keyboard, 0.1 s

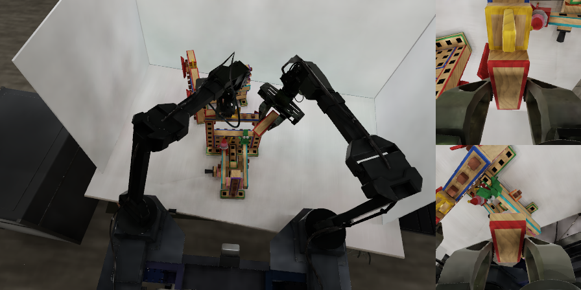R 160 684 474, -31 94 -13, 69 13 -71, 31. L 10 758 570, -28 96 0, -3 -1 -100, 31. Camera 996, 1 87 50, 100 -1 0

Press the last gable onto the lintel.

R> d2 r2 w8 k1 e4 j1 x31 L> x31
